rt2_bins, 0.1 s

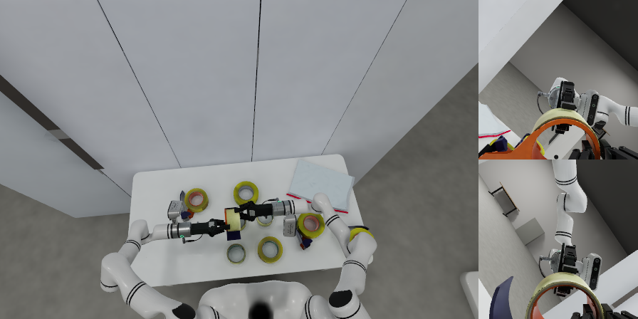R 345 51 365, -2 100 4, 53 -2 85, 10. L 298 90 361, 1 -100 -2, -71 -3 70, 9. Camera 59 47 1397, 45 -2 -90, -8 -100 -2

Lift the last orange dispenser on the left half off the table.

0 128 128 128 128 128 128 255 128 128 128 127 128 127 130
